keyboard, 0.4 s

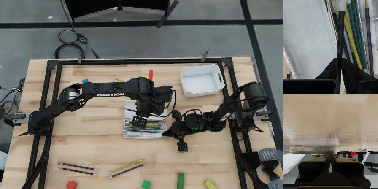R 100 1014 268, -87 49 -10, 11 0 -99, 0. L 8 943 349, 6 100 -1, -27 0 -96, 5. Camera 1035, 0 91 42, 100 1 0

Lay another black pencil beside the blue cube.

R> s1 L> a5 r17 w6 l1 x5
